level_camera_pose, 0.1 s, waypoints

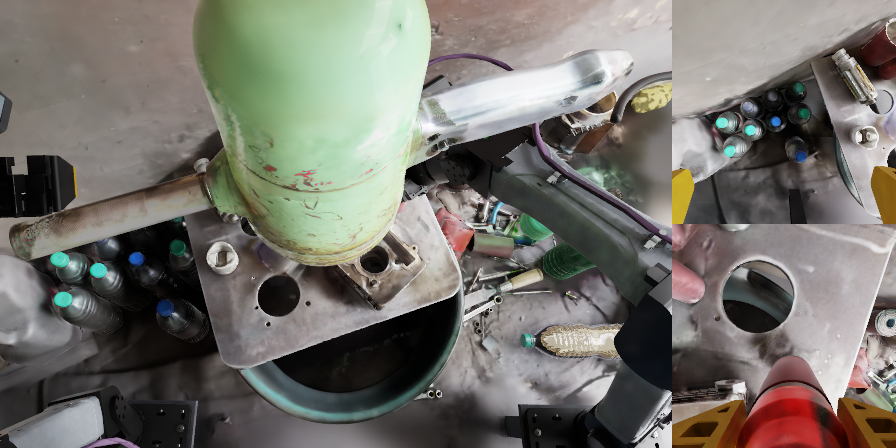R 100 694 352, -30 89 33, 78 3 63, 45. L -370 517 250, 1 88 47, 100 -1 0, 93. Camera 824, 0 93 36, 100 0 0
R525674338470589533578503563045 L407629313501588547600499500093

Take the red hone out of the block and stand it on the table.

R526678339472589535577500563025
